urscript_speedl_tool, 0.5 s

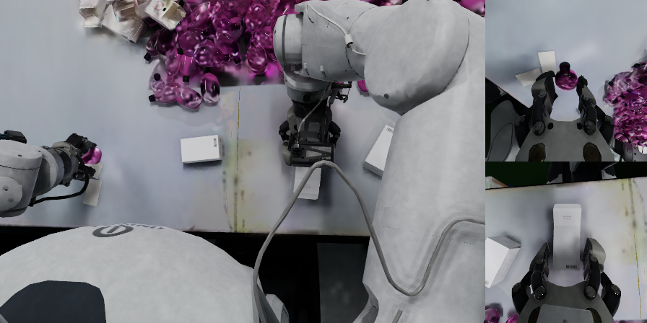R -44 831 94, -5 71 -70, -100 0 7, 66. L -493 793 111, -8 96 27, 38 -22 90, 39. Camera 854, -20 97 11, 98 21 0

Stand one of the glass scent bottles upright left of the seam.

speedl(in_tool([0.060, -0.017, -0.066, -0.04, -0.01, 0.03]), a=5) # right
rq_move(115) # right
speedl(in_tool([0.097, 0.060, 0.024, -0.23, 0.48, 0.43]), a=5) # left
rq_move(188) # left
